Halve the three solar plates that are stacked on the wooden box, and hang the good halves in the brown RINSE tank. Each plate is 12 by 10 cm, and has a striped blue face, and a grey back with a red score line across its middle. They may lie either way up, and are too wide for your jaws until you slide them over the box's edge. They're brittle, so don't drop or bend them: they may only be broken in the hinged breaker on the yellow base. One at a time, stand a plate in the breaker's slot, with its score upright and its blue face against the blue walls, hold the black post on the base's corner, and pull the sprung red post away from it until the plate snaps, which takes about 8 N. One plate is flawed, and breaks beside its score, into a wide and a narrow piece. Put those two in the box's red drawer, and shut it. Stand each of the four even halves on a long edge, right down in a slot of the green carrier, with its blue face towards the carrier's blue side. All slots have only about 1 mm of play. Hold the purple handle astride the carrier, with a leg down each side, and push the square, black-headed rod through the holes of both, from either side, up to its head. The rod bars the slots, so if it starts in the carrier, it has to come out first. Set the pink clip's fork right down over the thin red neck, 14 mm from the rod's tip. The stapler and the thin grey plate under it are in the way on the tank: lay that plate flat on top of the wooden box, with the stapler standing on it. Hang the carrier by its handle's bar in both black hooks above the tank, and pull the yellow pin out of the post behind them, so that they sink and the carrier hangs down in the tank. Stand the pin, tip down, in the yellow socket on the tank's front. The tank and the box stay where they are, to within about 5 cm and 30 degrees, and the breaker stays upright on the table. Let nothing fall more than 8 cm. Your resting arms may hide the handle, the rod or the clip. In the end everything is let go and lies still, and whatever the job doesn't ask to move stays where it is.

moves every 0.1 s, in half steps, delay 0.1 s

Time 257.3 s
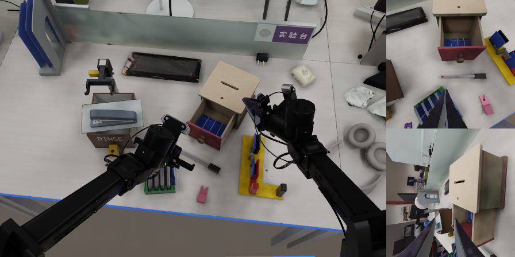C564 R536691368441532574530594484032 L486709339531577555587500451000

R542454518519484540506
R543454517519484540508
R546452516519484540505
R526466507513490526500
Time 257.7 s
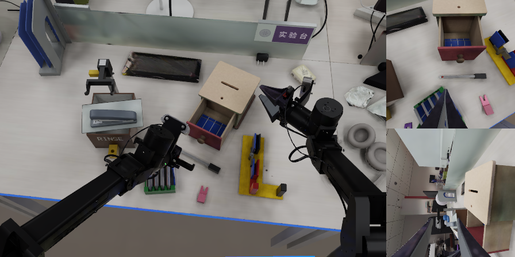C564 R546684372431508572506600495042 L486709339531577555587500451000

R505478498508494511500
R493486496505496503500
R495496497
R496496498
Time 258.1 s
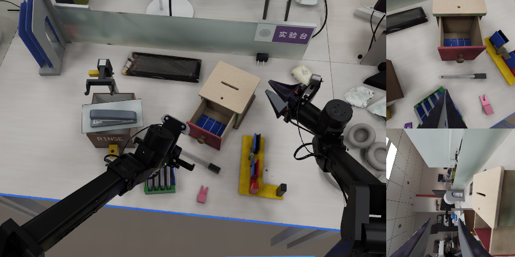C564 R549681373429499571498600499043 L486709339531577555587500451000

hold
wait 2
L520518509
L541538518
L543540517
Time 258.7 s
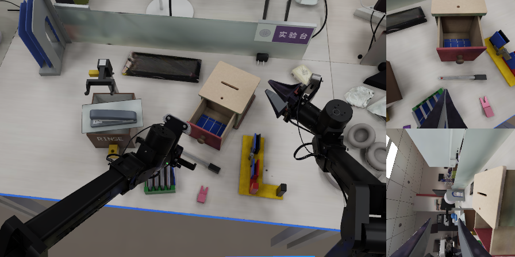C564 R549681373429498570498600500043 L489711340532578555587500450000

L543538521
L549536527
L540534522
L528536515
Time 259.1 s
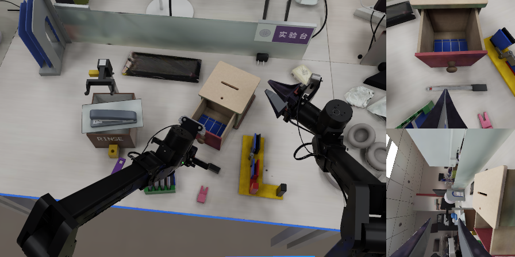C564 R549681373429498570498600500043 L498720344532578554586500450000

L519538515501500498500
L516526520
L514508524
L520494538
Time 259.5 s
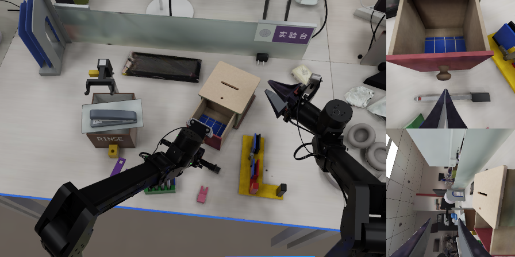C564 R549681373429498570498600500043 L502726346532578554586500449000

L524496547
L529498552
L529498555
L529498555
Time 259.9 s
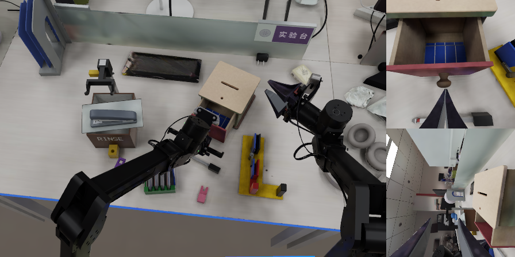C564 R549681373429498570498600500043 L508726355532578554587499450000

L529498555
L529498555
L529498555
L521500541
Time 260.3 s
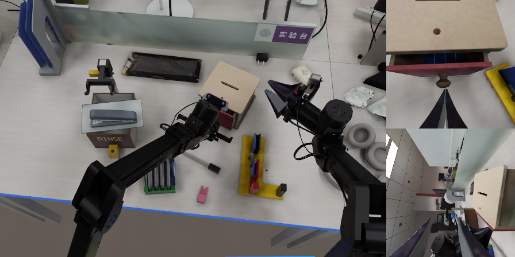C564 R549681373429498570498600500043 L514725367532578554587499450000

L512500527
L508502518
L510500524
L506498522
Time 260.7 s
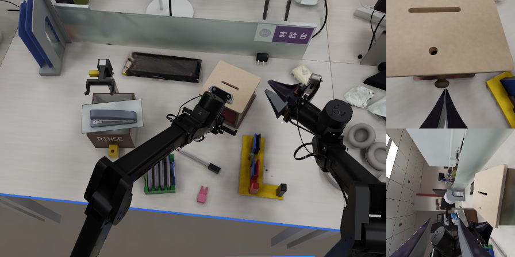C564 R549681373429498570498600500043 L517726371532579552586499449000

L501492519507498499500
L497490514507496499500
L497488514507496499500
L488480500507496499500
L480470487507496499500
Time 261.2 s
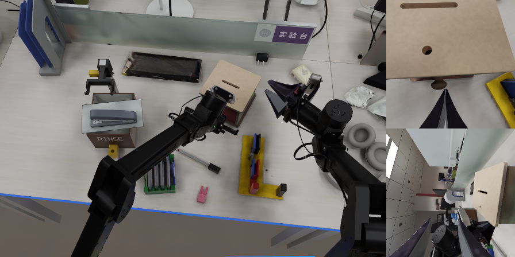C564 R549681373429498570498600500043 L518727371532579552586499449000

L475462475
L479456472
L486472483
L494486494
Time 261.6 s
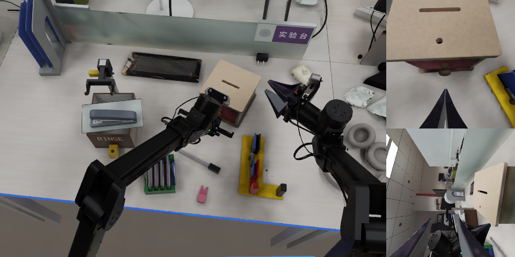C564 R549681373429498570498600500043 L514722367532578554586500450000

L496496498
L496494500
L497492501
L497492501
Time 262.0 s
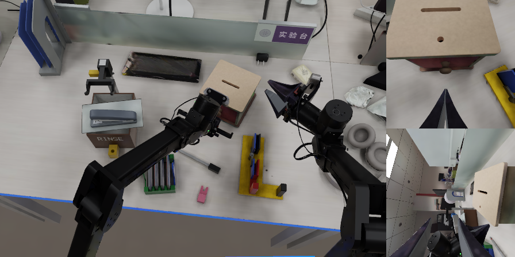C564 R549681373429498570498600500043 L513722367532578554586500450000

L497490501
L497492501
L497492501
L497490501
L497490501
L497492501
L497492501
L478482481501498498514
L458474459501496498514
L450464450504496497510
L467468468505496496500
R471504495500492500500 L467474468504496497514
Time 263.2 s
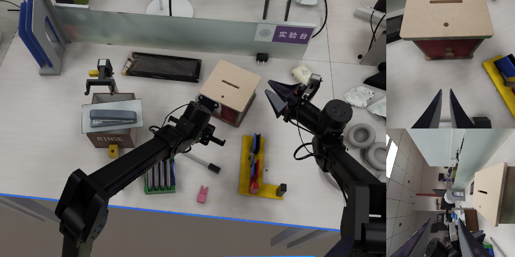C564 R549681373429498570498600500043 L507718359531578554587500450013

R442506489500486500500 L457476458503496499514
R425508487500482500500 L447470451503496499508
R450504491500488500500 L464474469
R452502492500488500500 L464480467503496499515
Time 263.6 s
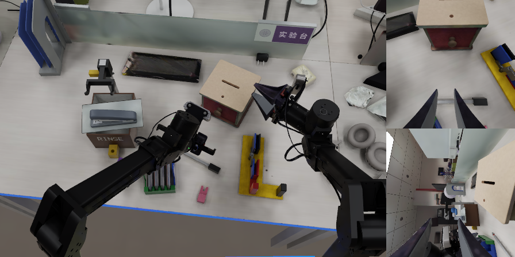C564 R538682371423499563498600499043 L500714351531577555587500451027

R441504491500486500500 L452484458502494501515
R429506489500484500500 L443478451503494499508
R450504491500490500500 L460484469
R454504493503490499500 L458490468500494500500
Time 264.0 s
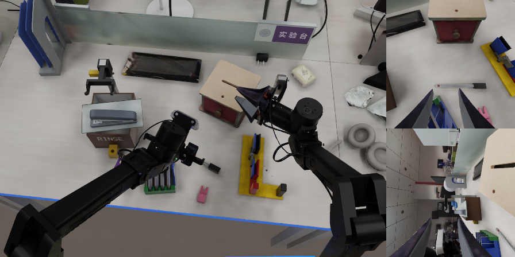C564 R527683369417499555498600499043 L492710343531576557588500453041

R442504494503488499500 L450492459
R429506489502484501500 L438488450500494500500
R450504491502488501500 L456492467
R454504493502490501500 L456498467500496500500
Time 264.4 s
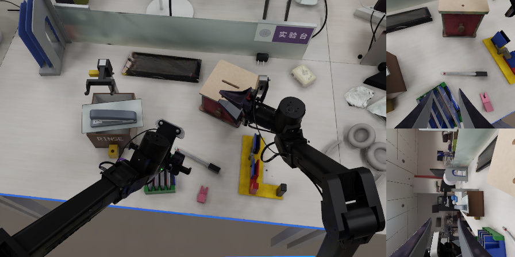C564 R515684367412498547497600499043 L483708336530576558589500455041

R443502492500488500500 L447500460502494501500
R429504489500484500500 L437496452
R448504490500488500500 L456498467
R452508492498490499500 L455502466499496502500
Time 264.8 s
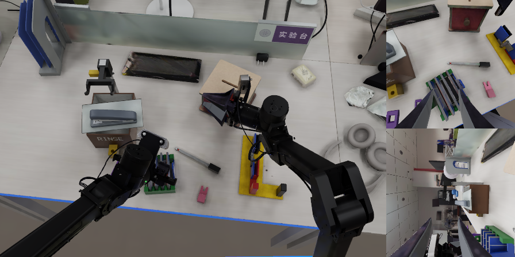C564 R504685365408497539497600500043 L473706329528575560591500458041

R441506491500488500500 L445504459
R431508490500484500500 L435502451499496502500
R450508491498488499500 L457504465
R452508492498488499500 L457506465499498502500
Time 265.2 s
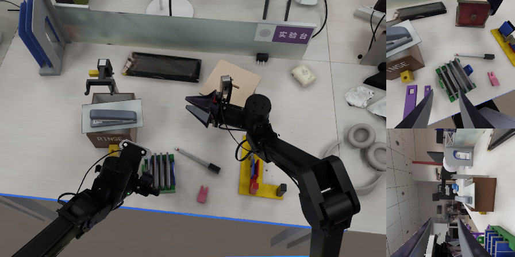C564 R492686363405497531497600499043 L464706322527574562592500461041

R441506491501486498500 L448504458
R432510488501484498500 L436502449499496502500
R448508487500488500500 L457506463
R450510491500490500500 L456522467
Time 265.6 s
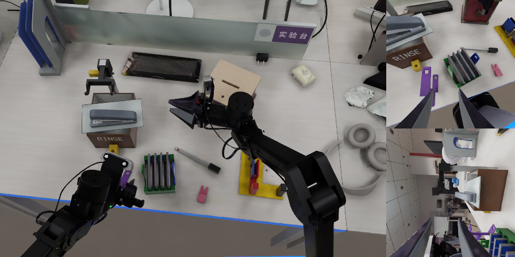C564 R481688361402497522497600499043 L454705315525573563593500463041

R439510494500488500500 L448534465499498502500
R441512495498488499500 L450534466
R458522498498492499500 L461546479
R477528508 L467562489497502501500
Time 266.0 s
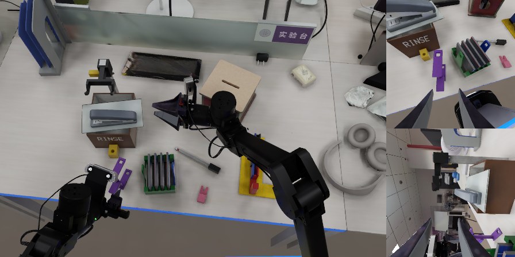C564 R470690360401497514497600499043 L444709309523573564594500466041

R483532514 L470572493499500502500
R491518513 L483544498
R494530519 L496514503
R496548528 L503498504
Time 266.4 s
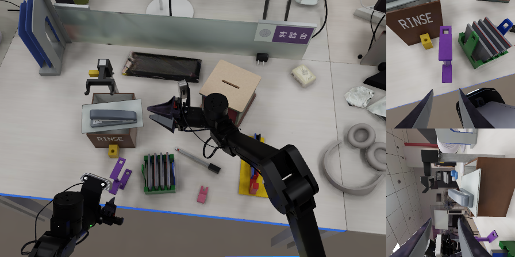C564 R467696362401497513497600498043 L439720308522574563594500467041

R498542520
R500544521 L501504498
R498544529 L501504498
R501540523 L501504498
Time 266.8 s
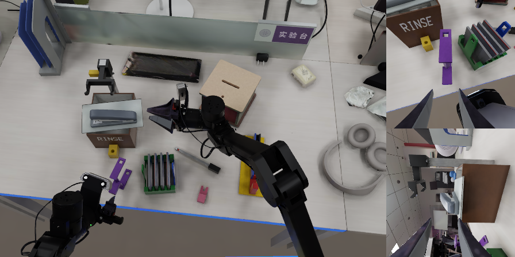C564 R466705366401497513497600499043 L439720308522573564594501466041

R494524519 L501504498
R483500523 L501504498
R475500521
R469508515
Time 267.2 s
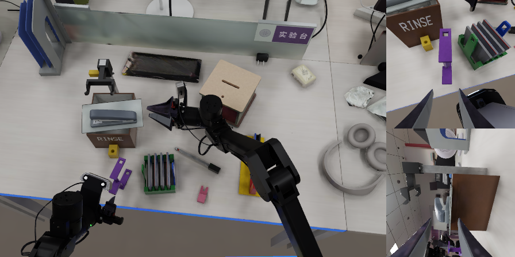C564 R464709370401496514496600500043 L439720308523573564594500466041

R466506509
R469502506
R478500506
R490500506
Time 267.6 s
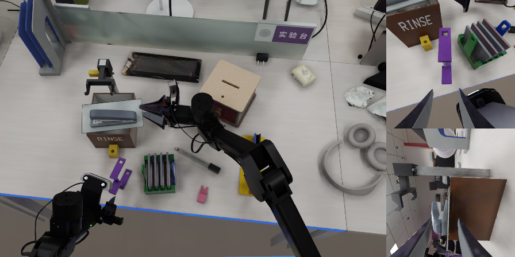C564 R459710372401497513497600499043 L439720308523574564594500466041

R490500506
R485500506
R484502505
R483502502
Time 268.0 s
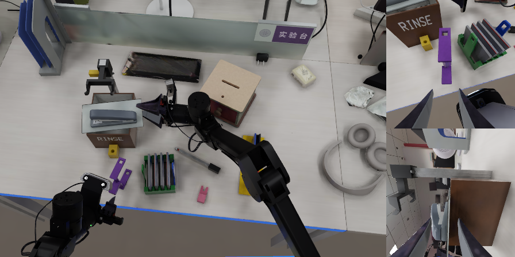C564 R456710372401497513497600499043 L439720308523574564594500466041

R486502504
R493500505
R497500505
R500500504
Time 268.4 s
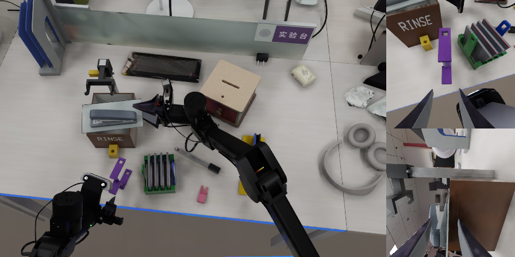C564 R454710372401497513497600499043 L439720308523574564594500466041

hold
hold
R501502503501502498483
R501502503501502498483
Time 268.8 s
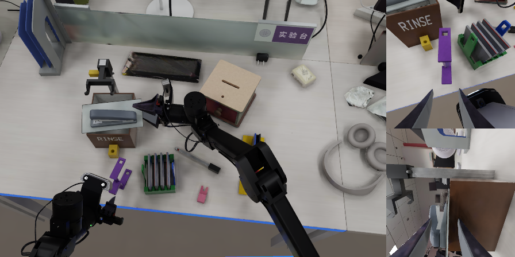C564 R454710373401497513497600499040 L439720308523574564594500466041

R501502503500500500464
R501500503500500500472
R499500502500500500487
R501494503
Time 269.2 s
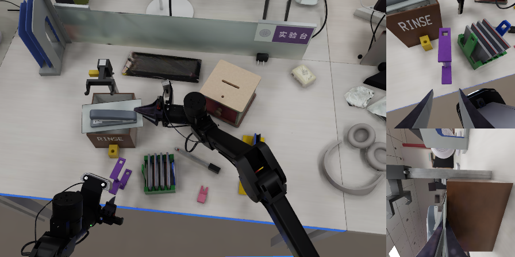C564 R454711373401498514498600499003 L439720308523574564594500466041

R501494503
R501494503
R502484501
R502476501
R500460500
R500444500
R502428501
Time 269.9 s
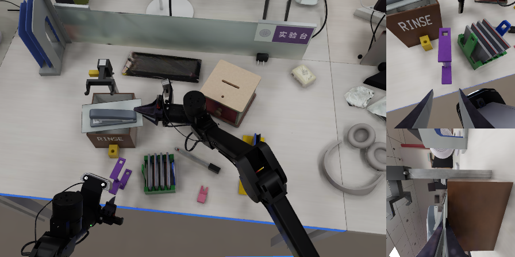C564 R454710373401500514499600496003 L439720308523574564594500466041

R502414501507500504498
R502428501509500505498
R501450498508500507498
R501468498506500506498
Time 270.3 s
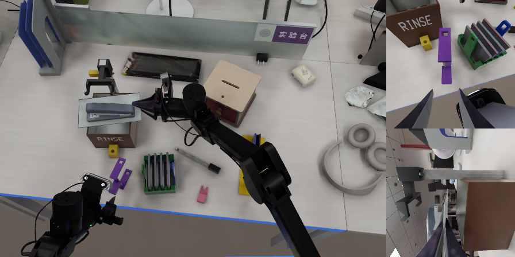C564 R454703373401500514500600496003 L439720308523574564594500466041

R501472498504500505498
R500472500507500504498
R500472500507500504498
R501470498504500505498
R503470499506500506498
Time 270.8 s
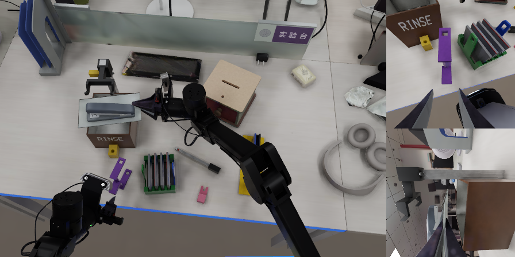C564 R454703373401500514500600496003 L439720308523574564594500466041

R500470500506500506498
R500470500506500506498
R503470499507500504498
R503468499507500504498
R501470498506500506498
R500468500506500506498
R500468500508500507498
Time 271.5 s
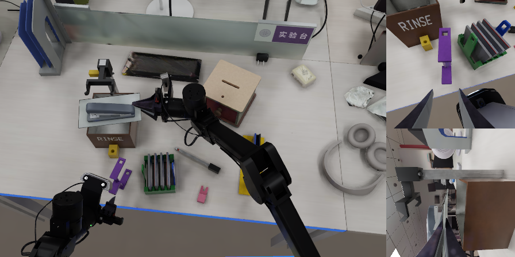C564 R454703373401501514500600496003 L439720308523574564594500466041

R514464478508500507498
R527460458508500507498
R537448449508500507498
R539438453510502507498
R549430468510504507498
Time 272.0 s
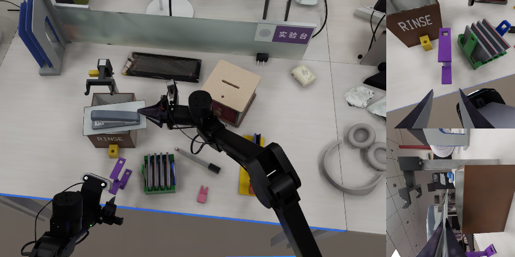C564 R459702366401502514501600494003 L439720308523574564594500466041

R558428481510506507498
R568432492509510505498
R573436499509514505498
R547452498508508507498
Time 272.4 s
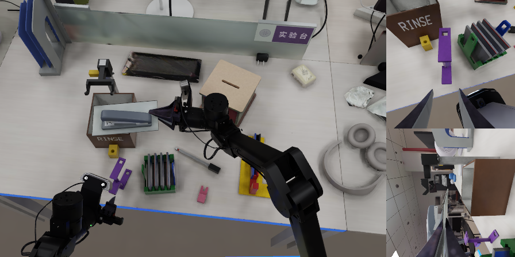C564 R470694362402501519500600495003 L439720308523574564594500466041

R547464501508510507498
R563472502507512504498
R552468501507510504498
R558466506509512505498
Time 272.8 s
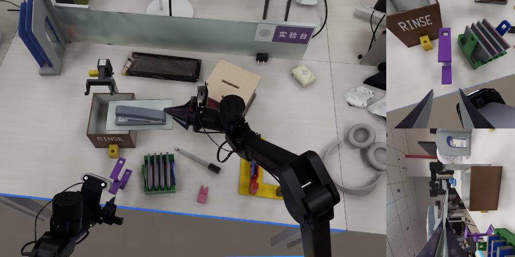C564 R480692362403501526500600495003 L439720308523574564594500466041

R567472507509514505498
R555476503507510504498
R557472504509512505498
R568472505509514505498
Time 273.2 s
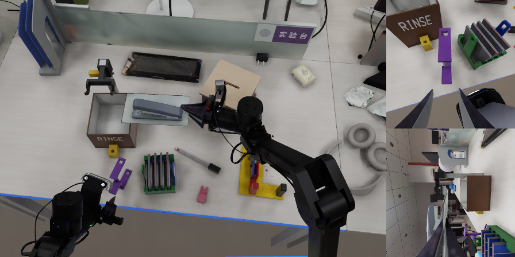C564 R492691363406501534500600496003 L439720308523574564594500466041

R555472503509512505498
R559474509507514504498
R567476511507514504498
R551478507507510504498
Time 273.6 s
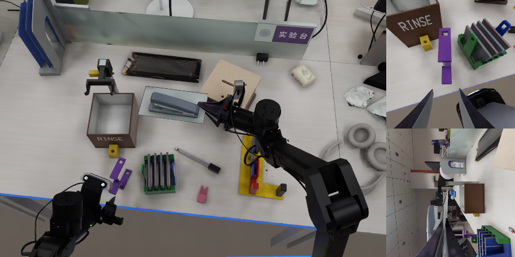C564 R502690365409501542499600496003 L439720308523574564594500466041

R557478513507512504498
R564480517508514502498
R548478512508510502498
R551480519508512502498
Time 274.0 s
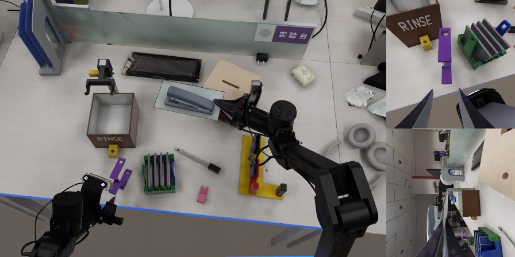C564 R515691368413501550499600496003 L439720308523574564594500466041

R559482525508512502498
R545484518508508502498
R550486525508510502498
R554490534508512502498
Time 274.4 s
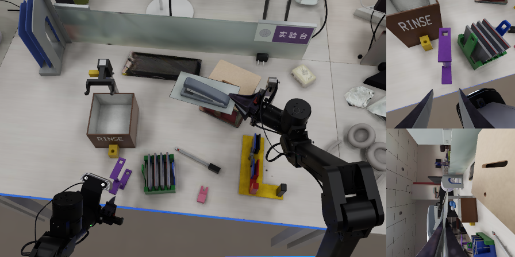C564 R525690373418501557499600497003 L439720308523574564594500466041

R540490526506508501498
R546488529506510501498
R553488536508512502498
R539492528506508501498
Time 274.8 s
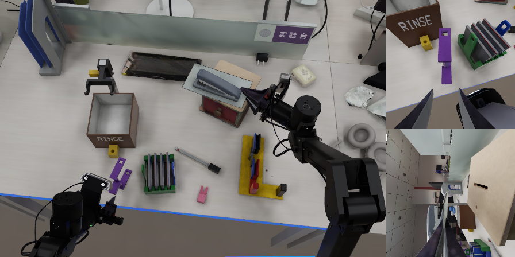C564 R534691378422500562498600498003 L439720308523574564594500466041

R547492530506510501498
R553490536506512501498
R538490527506508501498
R533502523506508501498
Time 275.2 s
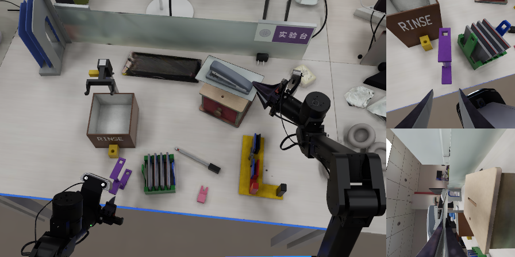C564 R543693385427500568498600498003 L439720308523574564594500466041

R530512521506506501498
R519526515506504501498
R509528509506502501498
R504510505508500502498
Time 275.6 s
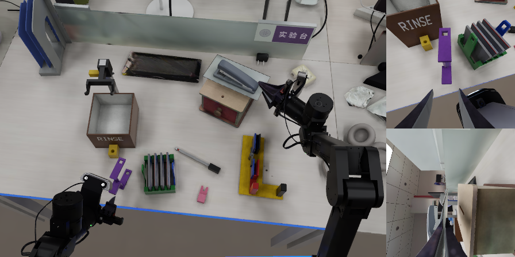C564 R548700388429501570498600497003 L439720308523574564594500466041

R504508502508500502498
R502508501509500500498
R502512501507500499498
R502508501
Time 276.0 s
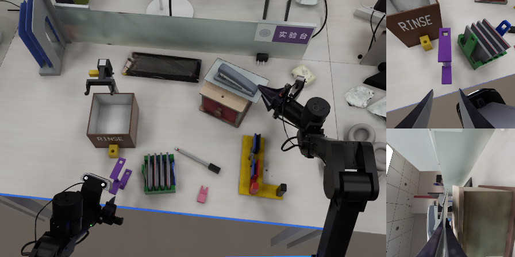C564 R548705389429500571498600498003 L439720308523574564594500466041

R500502500506500501498
R500500500507500499498
R501500498507500499498
R501500498506500501498
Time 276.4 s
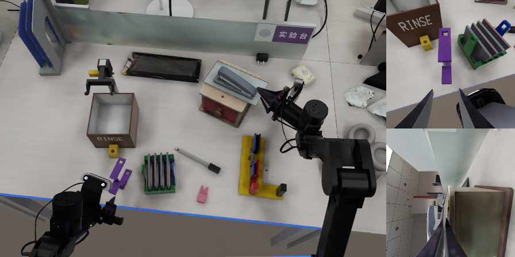C564 R548708389429500571498600498003 L439720308523574564594500466041

R501506498
R501504498
hold
hold
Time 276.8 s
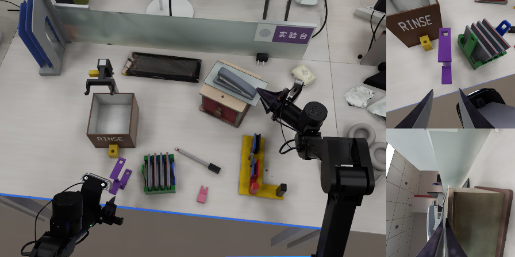C564 R548709389429498571498600501003 L439720308523574564594500466041

hold
hold
hold
hold
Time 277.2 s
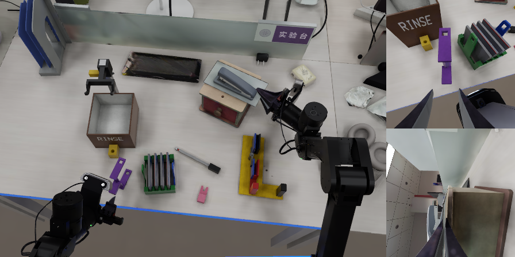C564 R548709389429498571497600501003 L439720308523574564594500466041

hold
R500500500500500500540
R502500501500500500540
R500500500501500498537
R500502500501500498517
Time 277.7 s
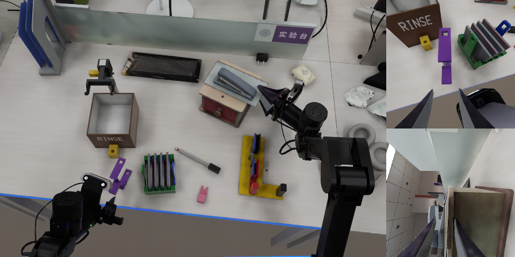C564 R549708389429497571497600501038 L439720308523574564594500466041

R500502500501498498506
R498504499
R497504501
R497504501
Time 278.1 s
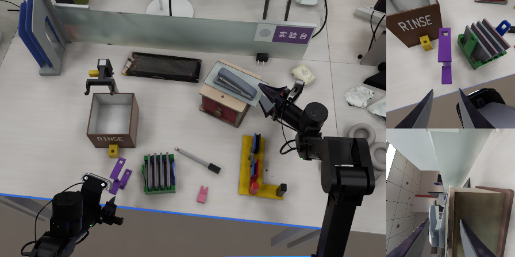C564 R549708389429497570497600501050 L439720308523574564594500466041

R510506490
R522510476
R534508466
R536498463
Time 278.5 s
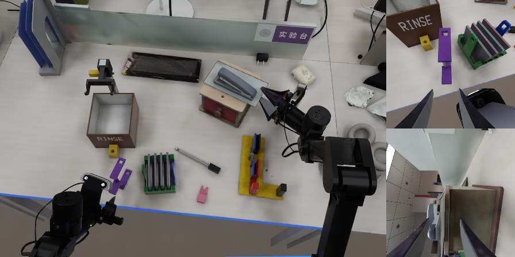C564 R552710386429498570497600500050 L439720308523574564594500466041

R521494457505494491500
R508494452507490483500
R488498450513484473500
R477502451515480467500
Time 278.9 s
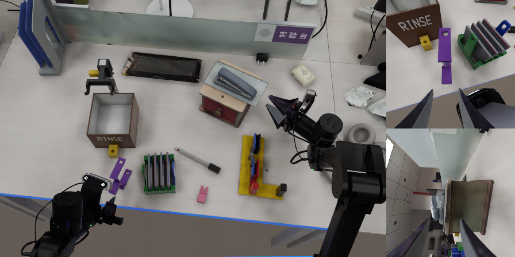C564 R556709378427500568503600503050 L439720308523574564594500466041

R470508450516478463495
R470508450516478463495
R470510450516478463500
R469512449515476465500
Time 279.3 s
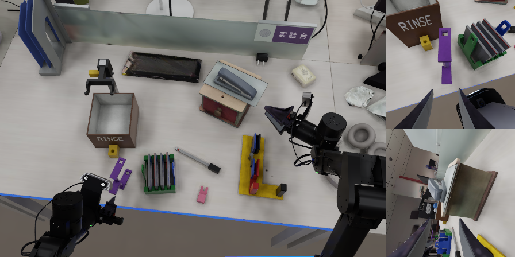C564 R552708369420510559523596515046 L439720308523574564594500466041

R467512448515476465500
R468514446515476465500
R468516446516476463495
R469518449516476463495
